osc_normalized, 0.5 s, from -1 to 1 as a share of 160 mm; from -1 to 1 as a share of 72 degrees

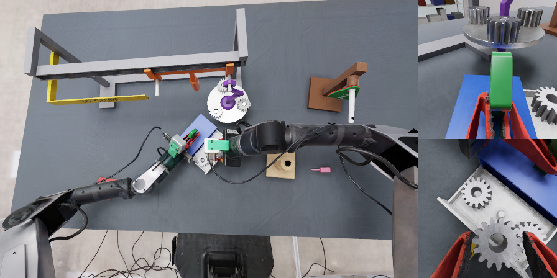R 357 -3 89, -3 52 -85, 100 -1 -4, 42. L 419 82 67, 71 -66 -24, -68 -74 0, 10. Camera 304 -8 717, 15 7 -99, -2 -100 -7

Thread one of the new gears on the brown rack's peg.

[0.007, -0.071, 0.066, 0.000, 0.003, -0.002, 0.51, 0.000, 0.000, 0.000, 0.000, 0.000, 0.000, 1.00]
